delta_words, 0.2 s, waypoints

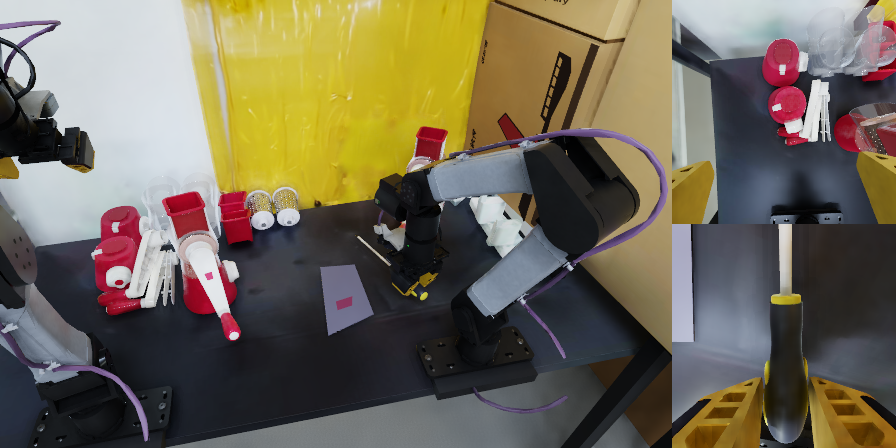R 156 615 559, 1 100 -3, 85 0 52, 28. L -459 353 570, -10 89 44, 98 1 20, 93. Camera 665, 0 63 77, 100 -1 0

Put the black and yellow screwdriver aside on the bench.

R right 1 down 25 away 1 tipaway 1 cw 1 tipleft 1 close 7
